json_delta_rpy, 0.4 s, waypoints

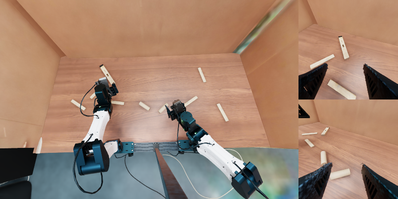R 252 -105 159, 84 38 -39, 43 -90 6, 62. L 391 304 184, 84 19 -51, 25 -97 3, 76. Camera 28 25 917, 33 1 -94, -3 -100 -2

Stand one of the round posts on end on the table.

{"right": {"position": {"x": 19.3, "y": 133.3, "z": -35.6}, "rotation": {"roll": -4.6, "pitch": 13.3, "yaw": 21.1}}, "left": {"position": {"x": 147.5, "y": 63.7, "z": -29.8}, "rotation": {"roll": -5.6, "pitch": 22.5, "yaw": 13.3}}}
